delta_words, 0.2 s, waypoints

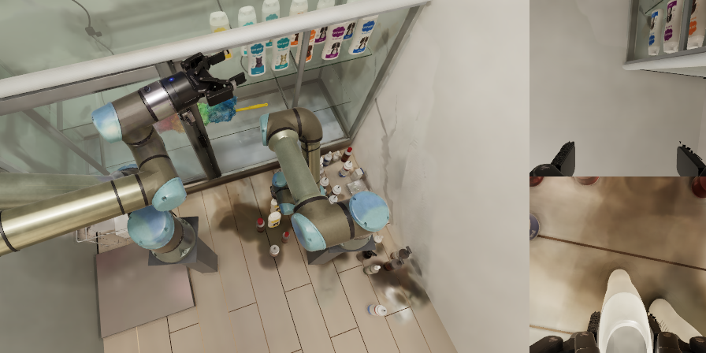R 74 1472 515, 0 100 0, 46 0 -89, 40. L -71 473 503, 83 0 56, -56 9 83, 87. Camera 1642, 0 91 41, 100 0 0

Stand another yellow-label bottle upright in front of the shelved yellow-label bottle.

R left 1 up 8 away 2 close 40 L right 0 tipaway 0 open 1
